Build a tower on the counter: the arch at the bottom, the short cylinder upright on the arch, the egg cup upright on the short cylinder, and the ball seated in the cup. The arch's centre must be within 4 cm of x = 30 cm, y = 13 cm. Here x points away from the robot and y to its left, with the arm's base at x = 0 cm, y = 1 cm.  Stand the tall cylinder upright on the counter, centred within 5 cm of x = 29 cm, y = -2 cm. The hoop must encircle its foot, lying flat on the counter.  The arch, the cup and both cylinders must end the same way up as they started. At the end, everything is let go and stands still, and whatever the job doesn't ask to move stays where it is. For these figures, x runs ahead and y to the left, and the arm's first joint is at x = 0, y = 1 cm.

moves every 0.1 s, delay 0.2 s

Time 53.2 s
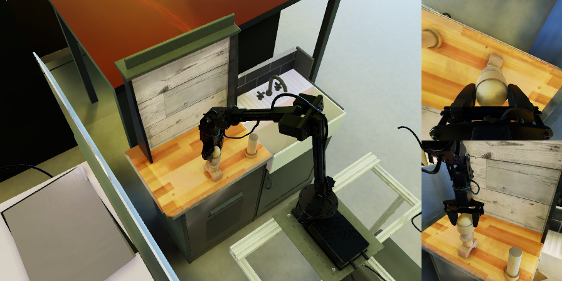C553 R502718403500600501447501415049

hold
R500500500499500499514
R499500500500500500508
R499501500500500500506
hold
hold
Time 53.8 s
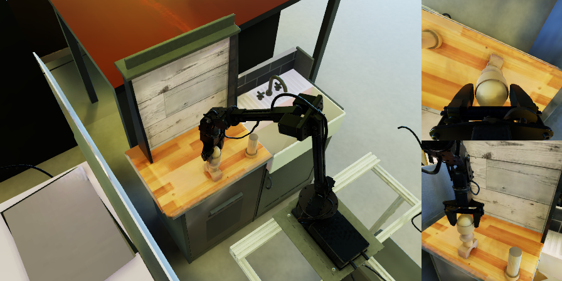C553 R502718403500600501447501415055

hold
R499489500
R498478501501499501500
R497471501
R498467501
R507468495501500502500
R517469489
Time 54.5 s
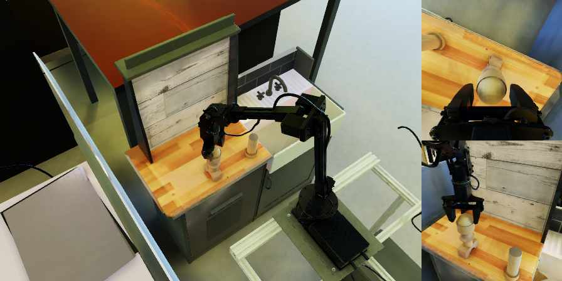C553 R503713403502600499447500415055

R517475490
R514485491
R510491493
R509493494
R508494495
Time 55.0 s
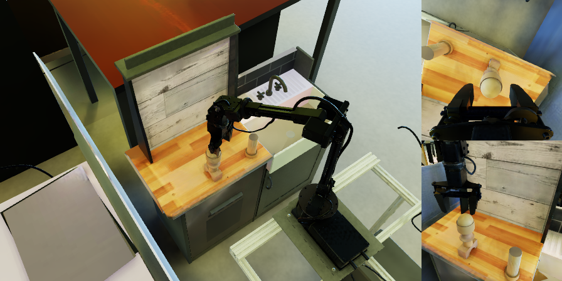C553 R508703399500600501447500415055

R507494495
R507493495
R507494495
R506494496
R504496498
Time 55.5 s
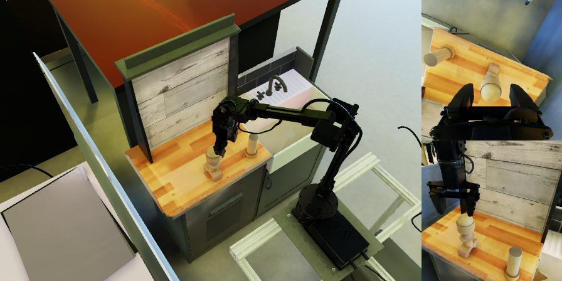C553 R511701397500600501447500415055

R502497499
R502498499
R502498499
R502498499
R502498499
R500498500
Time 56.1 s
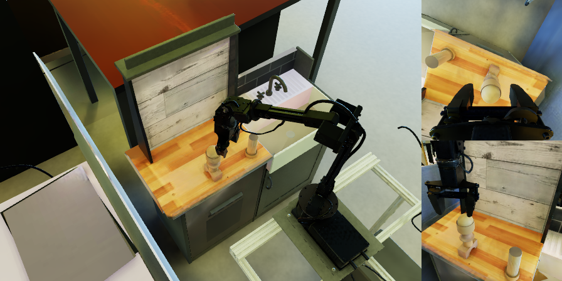C553 R512701397499600501447500415055

hold
hold
hold
hold
hold
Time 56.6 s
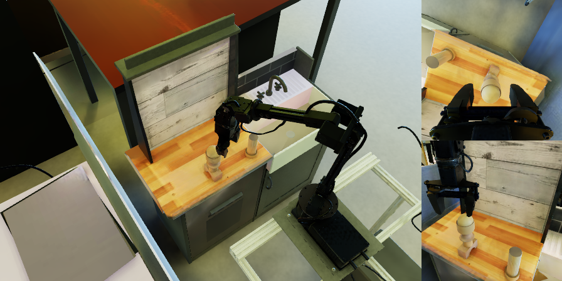C553 R513700396499600501447500415055

hold
hold
hold
hold
hold
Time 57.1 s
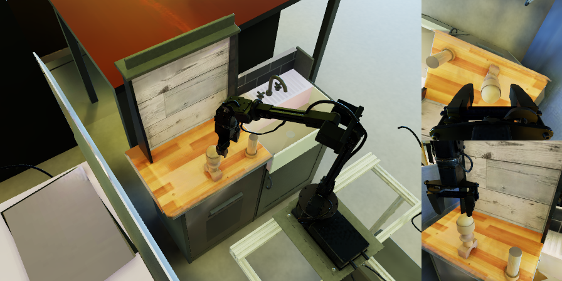C553 R513700396499600501447500415055

hold
hold
hold
hold
hold
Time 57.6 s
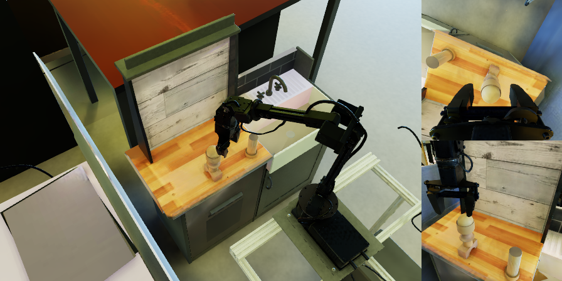C553 R513700396499600501447500415055

done
